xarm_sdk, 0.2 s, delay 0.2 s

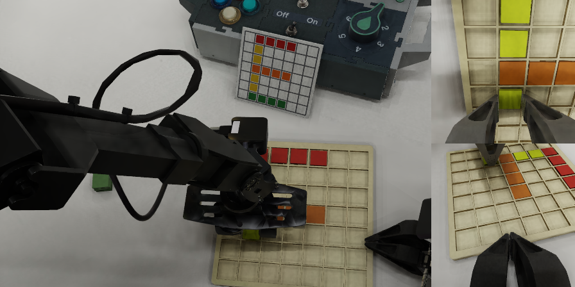R 190 -93 18, 23 81 -54, 96 -28 -1, 0. L 206 72 19, 0 0 -100, -6 -100 0, 22. Camera 0 4 729, 42 16 -89, 7 -99 -14
right.set_servo_cartesian([190.3, -92.8, 18.4, -178.7, -57.0, 72.6])
right.set_gripper_position(0)
left.set_servo_cartesian([206.4, 72.1, 19.2, -180.0, 0.1, -3.5])
left.set_gripper_position(272)

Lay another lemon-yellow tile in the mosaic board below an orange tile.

right.set_servo_cartesian([190.1, -93.7, 15.6, -178.4, -56.2, 72.3])
left.set_servo_cartesian([206.6, 72.2, 20.2, -179.9, 0.2, -3.0])
left.set_gripper_position(458)
